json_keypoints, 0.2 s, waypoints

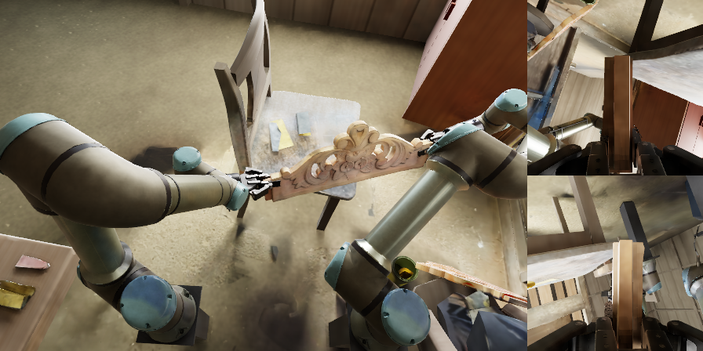R 555 -491 116, -36 91 -19, -91 -30 30, 24. L 395 11 130, 26 -95 -15, 91 30 -30, 23. Camera -102 36 994, 51 1 -86, 5 -100 2
{"right": {"points": [598.4, -600.6, 137.9, 574.6, -484.6, 108.9, 535.2, -497.6, 122.1]}, "left": {"points": [363.5, 125.2, 148.3, 414.8, 17.2, 123.9, 375.6, 4.3, 137.0]}}

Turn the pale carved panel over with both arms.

{"right": {"points": [601.1, -600.4, 143.0, 573.8, -485.5, 119.8, 554.7, -492.0, 119.0]}, "left": {"points": [357.6, 121.6, 154.3, 405.4, 12.6, 136.0, 386.3, 6.2, 135.1]}}
